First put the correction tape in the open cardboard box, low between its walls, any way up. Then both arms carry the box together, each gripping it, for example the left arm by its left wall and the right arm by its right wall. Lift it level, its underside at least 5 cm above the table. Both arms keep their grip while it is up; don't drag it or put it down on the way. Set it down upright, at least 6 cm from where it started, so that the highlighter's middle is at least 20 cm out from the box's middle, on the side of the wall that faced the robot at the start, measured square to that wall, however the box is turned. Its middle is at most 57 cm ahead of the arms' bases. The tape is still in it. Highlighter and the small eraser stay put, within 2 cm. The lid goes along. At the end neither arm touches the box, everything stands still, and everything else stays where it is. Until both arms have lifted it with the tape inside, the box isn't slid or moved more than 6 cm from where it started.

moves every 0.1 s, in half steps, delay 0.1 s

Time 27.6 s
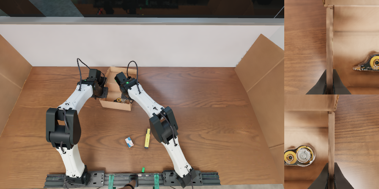C561 R490700358506595531599498487006 L443702362501594535599503489006

L493498501
L493498501
L493498501
L493498501
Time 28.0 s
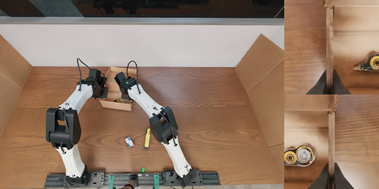C561 R490700358506595531599498487006 L443702362501594535599503489006

L493498501
L493498501
R499504501 L493502501
R499508501 L493506501
R499510501 L493506501
R500510500 L492508500
R500510500499500501540 L493508499499500504540
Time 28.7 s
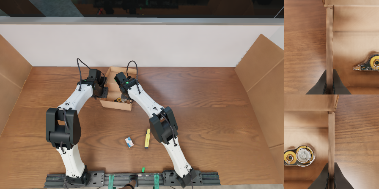C561 R490700358507595531599497487006 L443701362502594535599502489006

R499512499499500501540 L493508499499500504540
R494510500500502506540 L497510492497500503540
R487508501500504511517 L513512490496504501516
R486504503500506511508 L520512489494506500508
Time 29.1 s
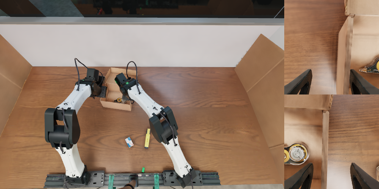C561 R492701358511595530599492489055 L439701364499593537600505492056

R484498502500506511500 L515512487494504500500
R487496501500504511500 L514510489496504499500
R489496503500504508500 L511512489496504499500
R499476493500502506516 L510488499496504499515
